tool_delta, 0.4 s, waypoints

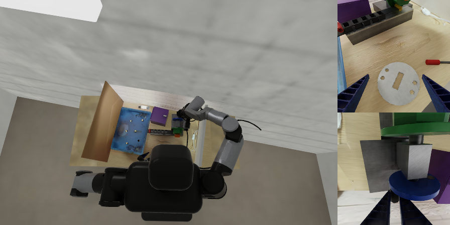R 108 1273 364, -16 99 0, -99 -16 4, 17. L -95 1325 74, 52 53 67, 78 1 -62, 103. Camera 1362, 1 95 30, 100 -1 0

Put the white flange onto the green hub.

R500500500500500500483 L495506501500500500501
